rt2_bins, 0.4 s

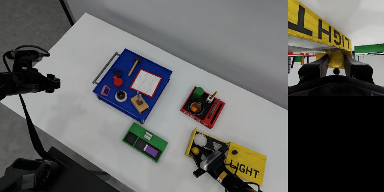R 357 -136 47, 34 81 -48, -92 40 2, 31. L 250 411 301, 48 18 -86, -39 92 -2, 47. Camera 167 1 835, 34 20 -92, 52 -86 0

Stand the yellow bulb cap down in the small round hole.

0 128 128 128 129 129 128 137 128 128 128 128 128 128 133
